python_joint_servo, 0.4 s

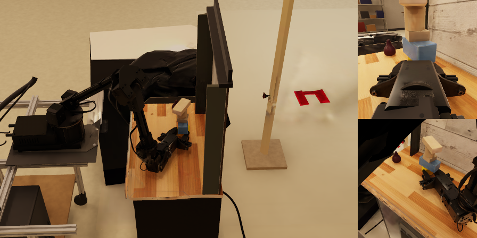R joints -29 51 28 -89 -85 11, 324 7 23, 52 85 -8, 85 -52 -1, 30. Camera 248 -1024 966, 5 76 -65, 100 -7 0
arm.servo_j([-0.505, 0.891, 0.492, -1.551, -1.478, 0.195])
arm.gripper.move(0.030)

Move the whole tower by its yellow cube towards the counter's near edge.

arm.servo_j([-0.509, 0.851, 0.510, -1.553, -1.498, 0.210])
arm.gripper.move(0.019)
